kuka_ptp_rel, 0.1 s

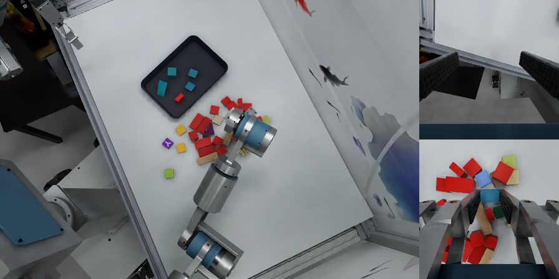R joints 154 -93 -106 -51 11 99 14, 618 -191 68, 26 1 -97, 1 -100 0, 32. L joints -123 -80 110 -116 -33 141 -36, 412 390 159, -1 -1 -100, -5 -100 1, 92. Camera 379 -265 1096, 11 12 -99, 70 -71 0

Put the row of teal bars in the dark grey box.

R: PTP_REL {A1 -0.35, A2 -0.03, A3 -0.07, A4 0.03, A5 0.06, A6 -0.38, A7 -0.01}
R: GRIP(21.2)
